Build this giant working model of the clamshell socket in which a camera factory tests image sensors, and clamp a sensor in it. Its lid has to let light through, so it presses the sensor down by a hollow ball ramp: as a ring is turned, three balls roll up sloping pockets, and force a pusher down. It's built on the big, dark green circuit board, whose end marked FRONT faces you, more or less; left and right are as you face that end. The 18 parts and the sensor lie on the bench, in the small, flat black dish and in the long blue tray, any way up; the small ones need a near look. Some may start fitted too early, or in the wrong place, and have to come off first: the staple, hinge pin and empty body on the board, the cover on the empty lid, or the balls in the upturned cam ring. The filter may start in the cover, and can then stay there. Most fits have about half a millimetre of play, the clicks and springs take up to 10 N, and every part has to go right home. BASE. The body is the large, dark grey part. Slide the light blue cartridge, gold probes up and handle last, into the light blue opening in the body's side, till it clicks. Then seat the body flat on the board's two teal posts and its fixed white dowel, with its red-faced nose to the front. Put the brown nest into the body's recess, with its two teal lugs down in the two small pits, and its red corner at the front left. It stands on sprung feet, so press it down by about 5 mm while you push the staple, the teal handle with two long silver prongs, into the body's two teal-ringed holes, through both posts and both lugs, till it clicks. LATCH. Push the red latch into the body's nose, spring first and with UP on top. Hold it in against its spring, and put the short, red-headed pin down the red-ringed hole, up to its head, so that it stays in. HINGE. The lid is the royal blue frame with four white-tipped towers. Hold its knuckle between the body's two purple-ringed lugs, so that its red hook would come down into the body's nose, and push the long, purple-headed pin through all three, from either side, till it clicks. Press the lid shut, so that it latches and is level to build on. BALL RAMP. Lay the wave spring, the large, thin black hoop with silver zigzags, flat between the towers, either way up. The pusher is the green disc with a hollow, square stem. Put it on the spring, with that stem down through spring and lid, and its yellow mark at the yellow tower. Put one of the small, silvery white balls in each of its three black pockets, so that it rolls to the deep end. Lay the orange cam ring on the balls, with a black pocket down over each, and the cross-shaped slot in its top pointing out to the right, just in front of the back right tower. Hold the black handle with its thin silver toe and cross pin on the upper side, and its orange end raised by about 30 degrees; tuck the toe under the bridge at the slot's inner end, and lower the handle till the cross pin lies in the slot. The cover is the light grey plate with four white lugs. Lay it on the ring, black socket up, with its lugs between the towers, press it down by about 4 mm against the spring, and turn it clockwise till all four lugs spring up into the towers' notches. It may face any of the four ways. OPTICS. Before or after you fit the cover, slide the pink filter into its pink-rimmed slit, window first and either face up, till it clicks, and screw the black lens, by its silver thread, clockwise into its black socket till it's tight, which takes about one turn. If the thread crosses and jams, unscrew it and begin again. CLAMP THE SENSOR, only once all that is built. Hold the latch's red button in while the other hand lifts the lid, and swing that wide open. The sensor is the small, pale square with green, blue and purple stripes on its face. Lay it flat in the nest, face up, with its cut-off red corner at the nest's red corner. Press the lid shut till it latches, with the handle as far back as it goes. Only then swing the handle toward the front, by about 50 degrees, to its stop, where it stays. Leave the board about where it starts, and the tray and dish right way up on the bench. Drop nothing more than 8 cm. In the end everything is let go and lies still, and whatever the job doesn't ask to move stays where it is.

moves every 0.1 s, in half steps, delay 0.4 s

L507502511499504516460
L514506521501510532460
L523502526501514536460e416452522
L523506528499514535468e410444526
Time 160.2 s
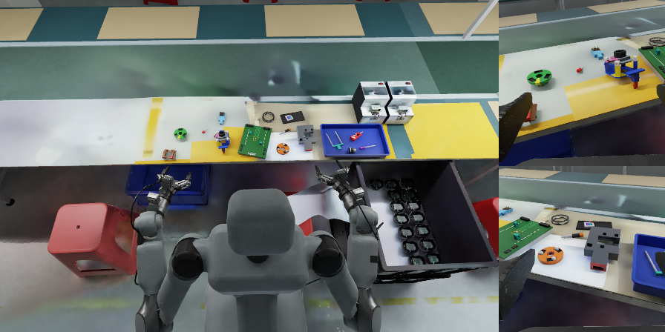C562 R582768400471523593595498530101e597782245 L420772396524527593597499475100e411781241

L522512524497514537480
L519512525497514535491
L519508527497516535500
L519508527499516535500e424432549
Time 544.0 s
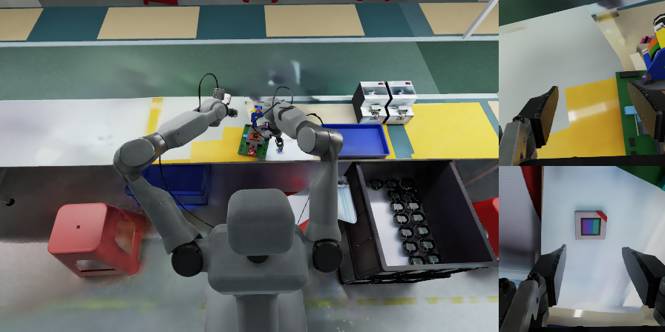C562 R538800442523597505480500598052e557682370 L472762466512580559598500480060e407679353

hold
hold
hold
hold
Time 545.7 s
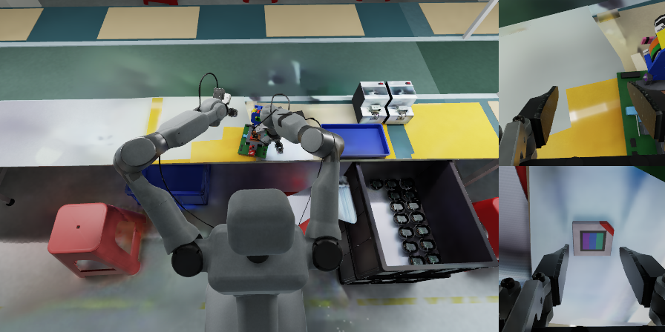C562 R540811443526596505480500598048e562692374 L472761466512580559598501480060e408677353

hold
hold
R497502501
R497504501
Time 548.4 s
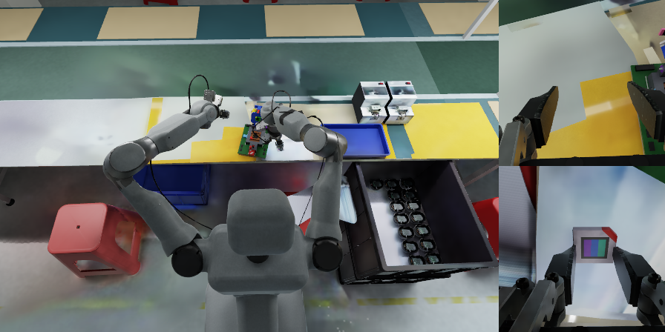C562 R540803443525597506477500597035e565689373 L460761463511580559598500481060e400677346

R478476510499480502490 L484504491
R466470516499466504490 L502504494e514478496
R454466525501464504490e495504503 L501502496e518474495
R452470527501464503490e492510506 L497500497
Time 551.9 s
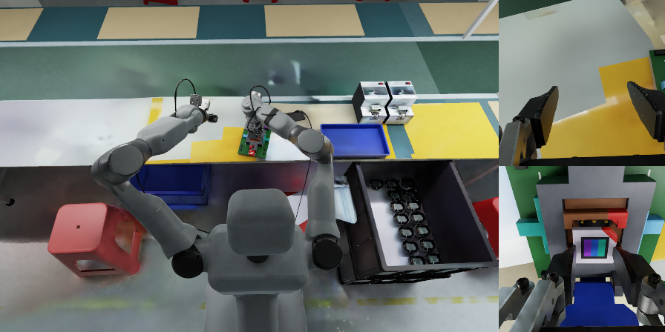C562 R506798461505597525402500520035e559702377 L449761458512580559598501480060e404665338

R501510498e510522503
R495510496
R497508497
R497510497
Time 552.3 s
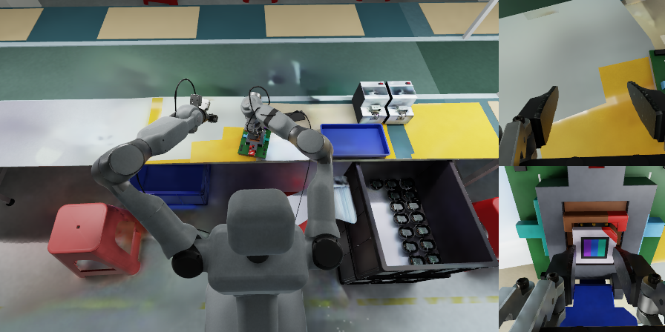C562 R507798461506596526402501520035e558703378 L449761458512580559598501480060e404665338

R497512497
R497510497
R497506497e504512501
R497506497e504512501
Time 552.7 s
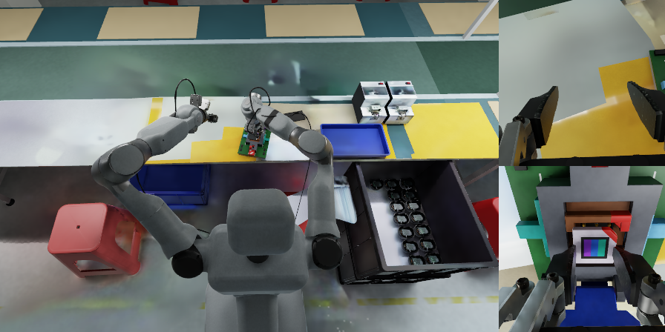C562 R507799461506596526402501520035e560705378 L449761458512580559598501480060e404665338

R497508495
R499506497
R499506497
R499506496
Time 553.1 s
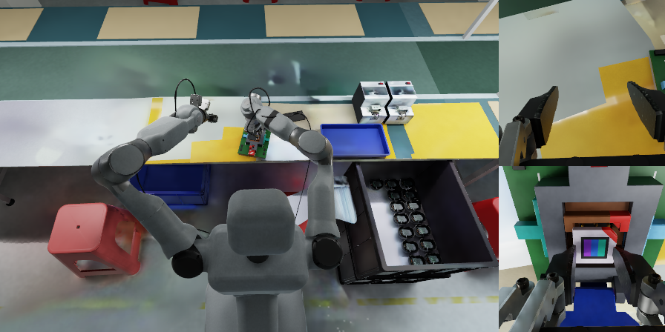C562 R507800461506596526402501520035e560706378 L449761458512580559598501480060e404665338

R499506496
R499504496
R499500496
R499496496
R499490497499498497490
R500492500
R499496502
R501500503
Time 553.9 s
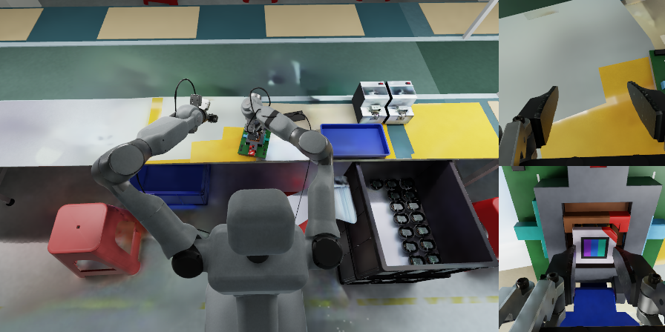C562 R506800461506597525402500520035e560707378 L449761458512580559598501480060e404665338

R501502503
R499504502
R499504502
R499504502
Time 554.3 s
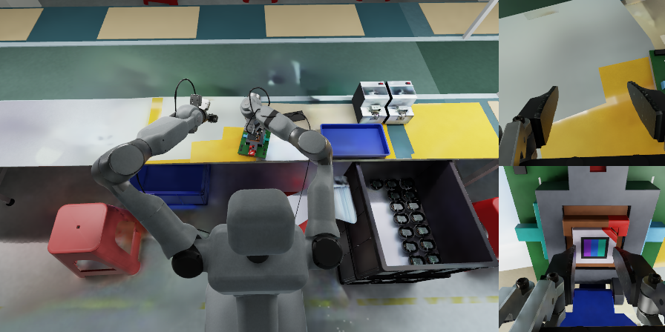C562 R506800460506597525402501520035e559707378 L449761458512580559598501480060e404665338

R501504503
R501504503e506514502
R501504503e506514502
R500504500
hold
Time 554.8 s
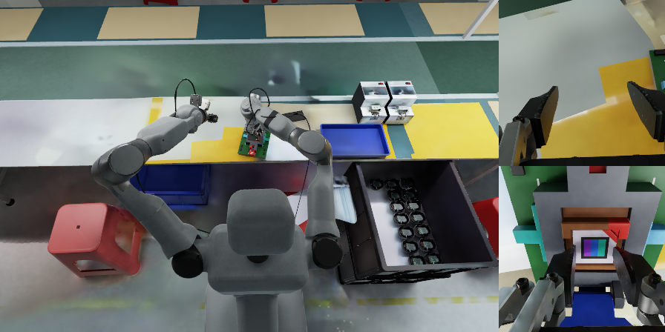C562 R506801460506597525402501520035e559707378 L449761458512580559598501480060e404665338

hold
hold
R500500500503500499514
R500500500503500499506
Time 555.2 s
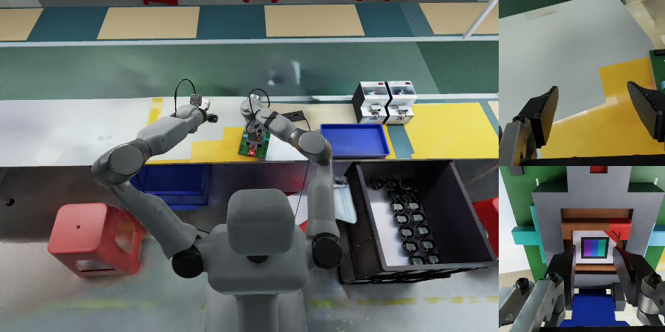C562 R506801460506597525402502520035e560709379 L449761458512580559598501480060e404665338

hold
hold
hold
hold
hold
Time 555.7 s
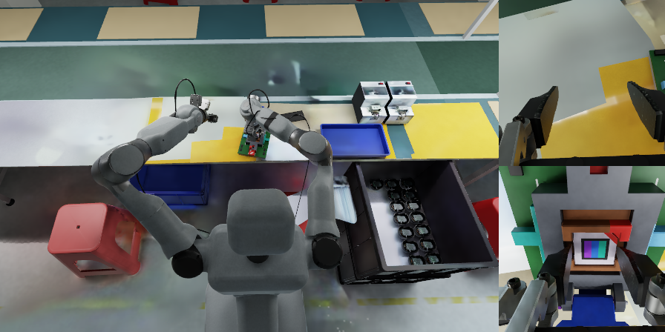C562 R506801460507596526402502520042e560709379 L449761458512580559598501480060e404665338

R502470492 L529492509503500499500
R503442484 L555486517504500499500
R500430485 L565484518506502500500
R521446479508500502500 L564490518
R544462474511498504500 L564496516504500499500
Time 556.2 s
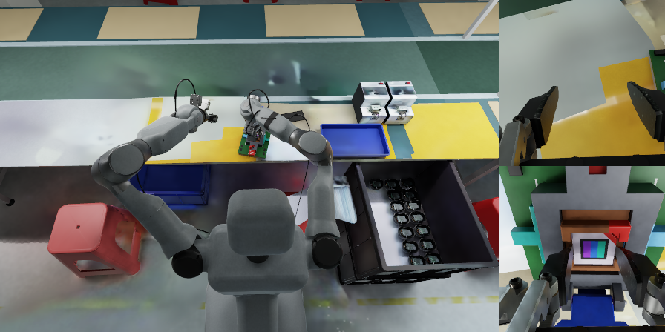C562 R506801460507596526402502519041e561708378 L450761458512580559598500480060e405664339

R556468467510496503500 L567496519e520514529
R530480478506496502500e546464479 L539500508e502520521
R528480477508496502500e543464476 L543500511501502498500
R546474473510498501500 L553500517503500499500
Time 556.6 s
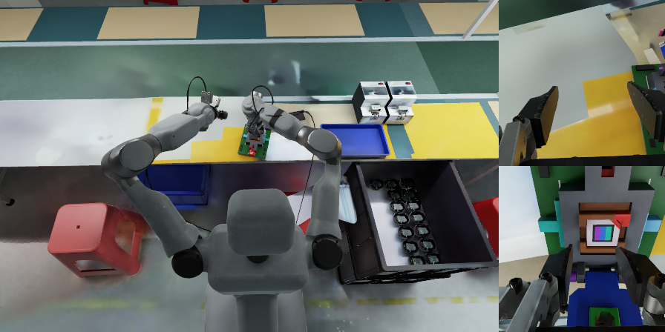C562 R510790456507596529402501520041e568701376 L463758462512577562598501480060e411663343

R562468469512498502500 L568500517504500499500
R529480480506496500500 L541502511e504524522
R528482477506496500500 L541504511e498532527
R544474474510498501500 L553506517501500496500
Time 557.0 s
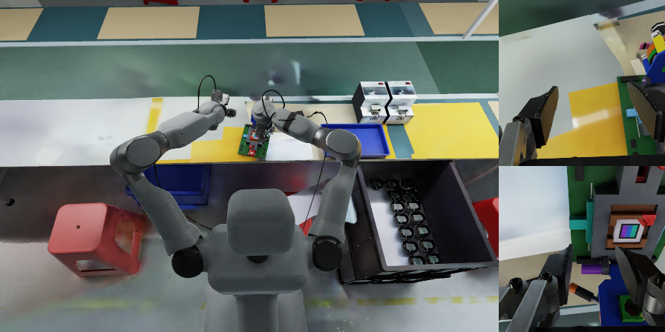C562 R519785451504594535402498518041e582694371 L472758464512576564598501480060e414666347

R560468470511500504500 L572504516
R529480480508498502500 L541504511
R530482478506496502500 L538504512503500499500e502536526
R544474474510496503500 L549508517504498499500e506548535
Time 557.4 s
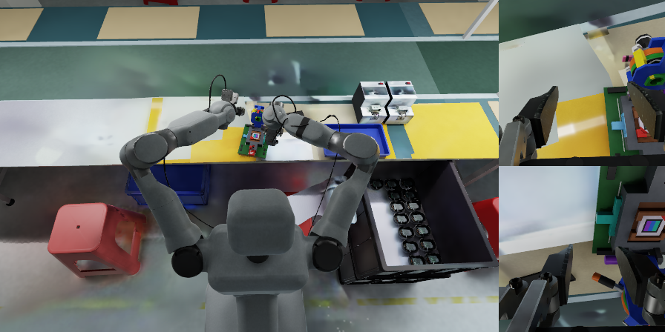C562 R528781447503591541401496517041e594691365 L483758467512575565598501480060e418669353

R554470475510500501500 L563514513
R529480480508498500500e535490463 L545508510501502498500
R509490490 L530506511503500497500e504534520
R503496499 L528510511e499542523
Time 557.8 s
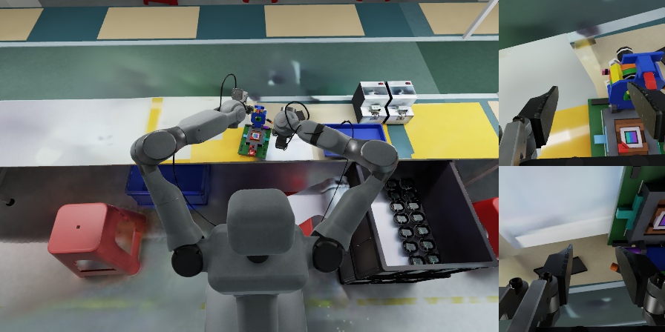C562 R538776442501589546401493515041e605689357 L492758470513573567598501480060e423673358

L530516505501500498500
L525510506
L519508506503500499500
L513508506e496532513
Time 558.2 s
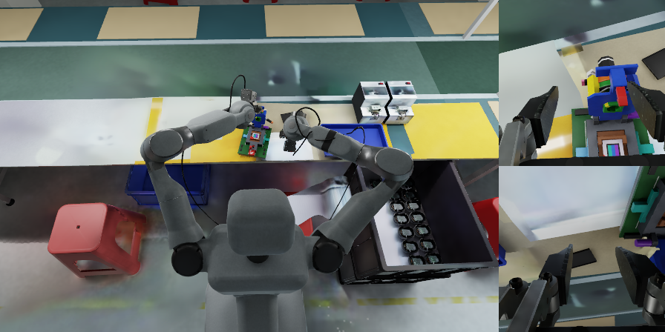C562 R543773438501587550401492514041e613688350 L501760473514572568598501480060e427679363

L511508504e493536515
L514510502
L513506504
L510506503502500501500
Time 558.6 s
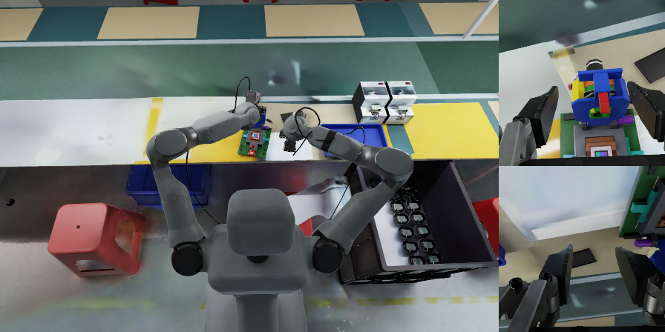C562 R543773439500587550401492514041e613688350 L506762474514571569598501479060e429684366

L506504502e496516505
Le494514505
L501504498
L496502501
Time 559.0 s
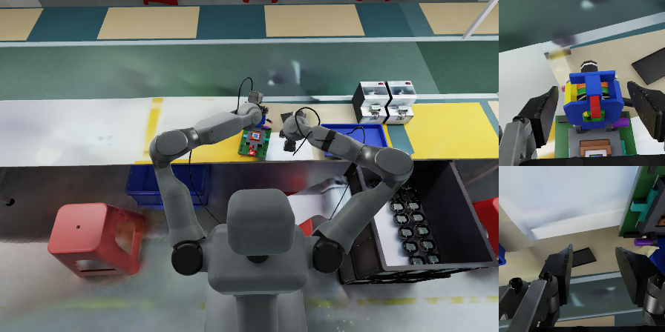C562 R543773439500587550401492514041e613688350 L509763475515570570598500479060e429687368

L496502501
L496502501
hold
hold
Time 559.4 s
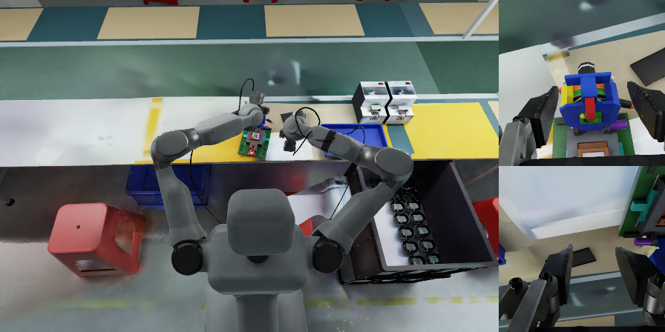C562 R543773439500586550401492514041e613688350 L510763474515570570598500479060e429689368

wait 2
L500504506
L501510511
L505516516
L508520515
L504518514e503526509
L503514511e500526508
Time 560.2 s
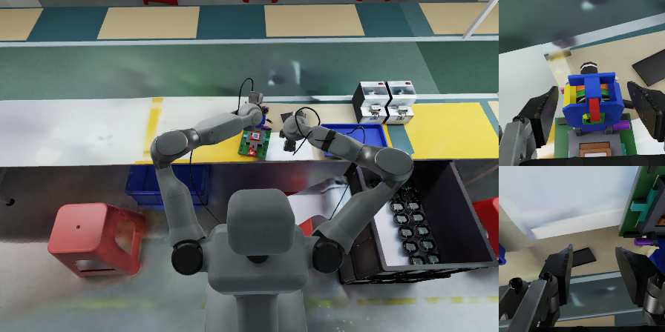C562 R543773439500586550401492514041e612688350 L509764475514570570598500480060e429690369

L505512510
L503510511
L505510510
L506510508
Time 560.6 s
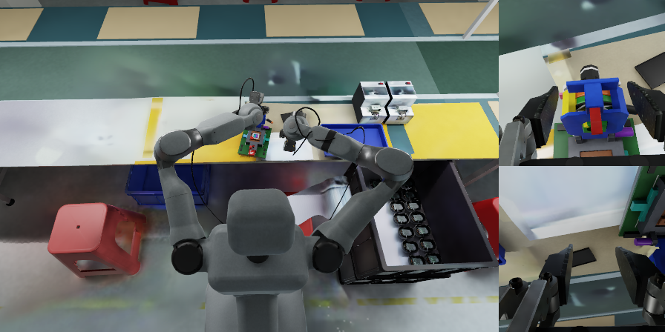C562 R543773439500586550401492514041e612688350 L510767478514570570598501479060e430693370

L503508505
L502504501e499510502
hold
hold
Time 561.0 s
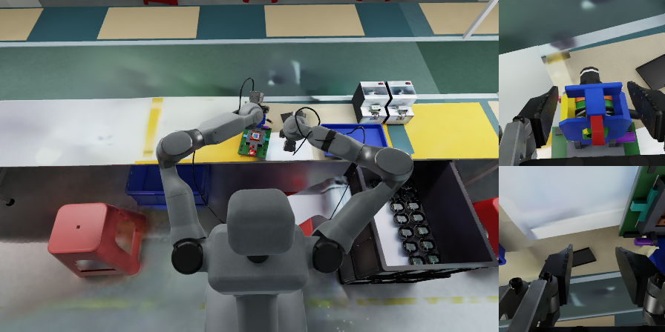C562 R543773439500586550401492514041e612688350 L510769481514570570598500480060e431695371

hold
L500500500499500497476
L502500501499500497476
L500500500500500500484
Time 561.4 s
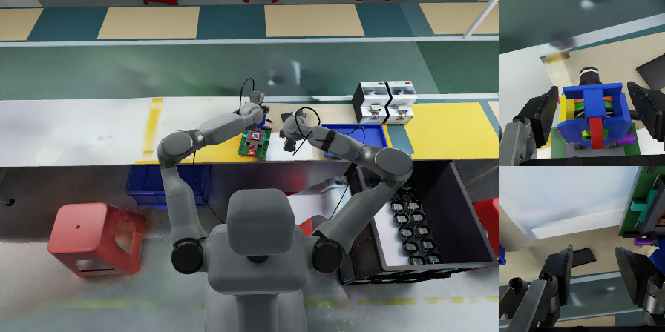C562 R543773439500586550401492514041e612688350 L510769481514570570598500479060e431697372

L500500500500500500488
L502500501500500500488
L502500501500500500488
hold
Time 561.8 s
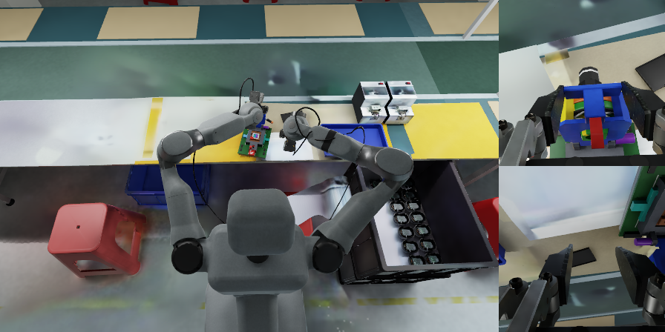C562 R543773439500586550401492514041e612688350 L510769481515571569598500479049e431697372

hold
L494496471509500499490
L490492445516500497490
L490500426516502497490
L489506421518502497490
L489518421518502497490
L488526423516502497490
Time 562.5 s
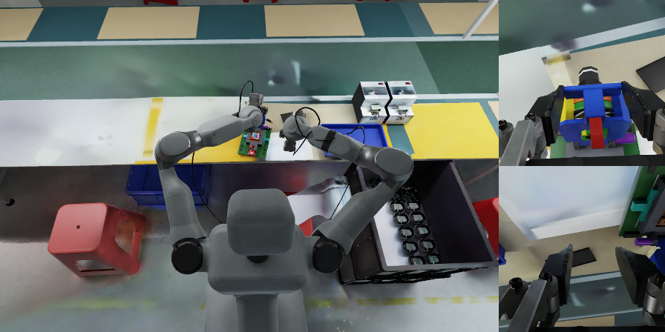C562 R543773439500586550401492514041e612688350 L509769478515567573598499480050e428697371

L489536427516502497490
L491544430515502498490
L491556434515502498490e482542503
L489564440515502498490e487550507
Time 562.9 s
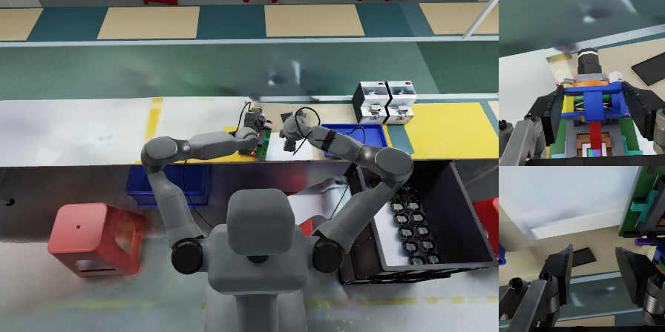C562 R543773439500586550401492514041e612688350 L506770463517554583598499481050e417698367

L491570447511502497490
L492566458507502498490
L494560467504502499490
L496542478
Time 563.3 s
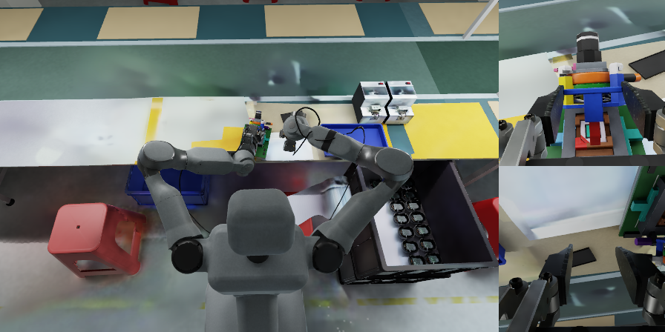C562 R543773439500586550401492514041e612688350 L504777452518539590598500480050e414704367

L498538485500500500490
L501530490504500499490e499540504
L499532489504500501490e496546501
L499530491
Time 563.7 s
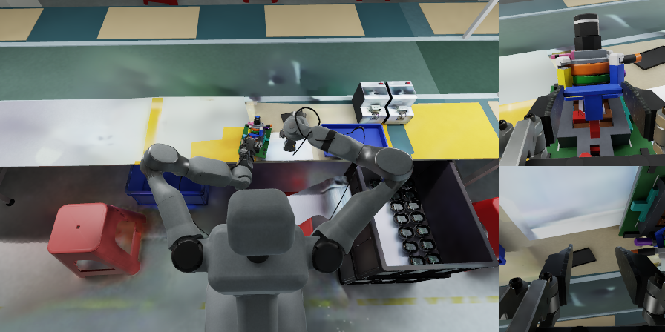C562 R543773439500586550401492514041e612688350 L503785447520534592598499479050e414711368

L499520496503500499490
L499516496
L499518496503500499490e494530498
L499520496504500499490e493534496
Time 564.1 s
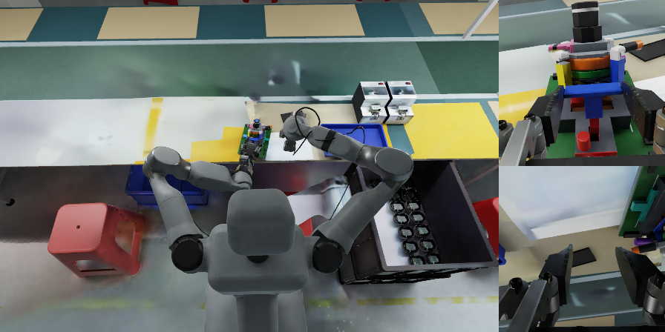C562 R543773439500586550401492514041e612688350 L503790445519531593598500480050e414717369

L499516496
L501508498
hold
hold
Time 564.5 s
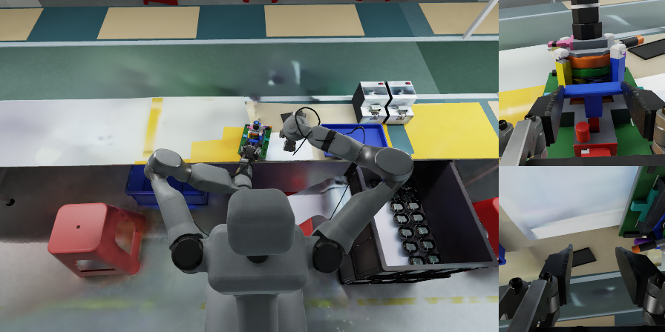C562 R543773439500586550401492514041e612688350 L503792445520528594598500480050e414721369

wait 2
L501502498498502499514
L501502498498502499512
L498498499500500500508
hold
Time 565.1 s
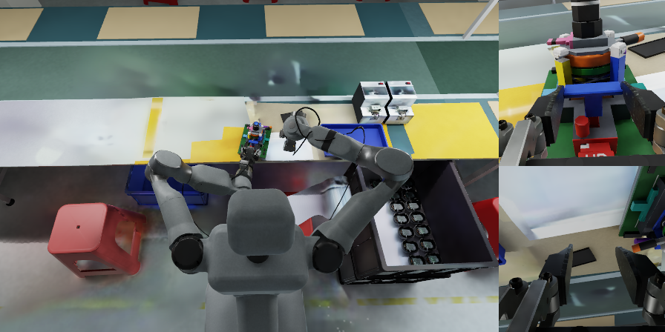C562 R543773439500586550401492514041e612688350 L503794444520527594598500480050e414723369

hold
hold
hold
L500472487495500503500
